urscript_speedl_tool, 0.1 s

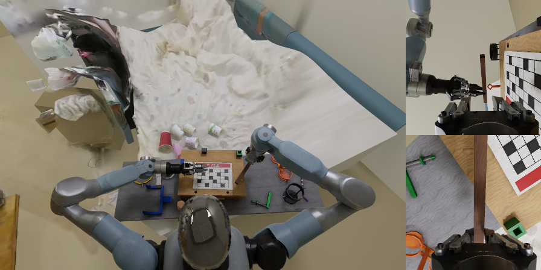R 234 1048 544, 3 98 20, -81 -9 58, 18. L -5 1020 486, 100 7 4, -7 100 3, 38. Camera 1296, -1 83 56, 100 2 0

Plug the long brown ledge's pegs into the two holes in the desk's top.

speedl(in_tool([0.149, 0.124, -0.075, 0.28, -0.12, 0.62]), a=5) # right
rq_move(255) # right
speedl(in_tool([0.000, 0.000, 0.000, 0.00, 0.00, 0.00]), a=5) # left
rq_move(161) # left
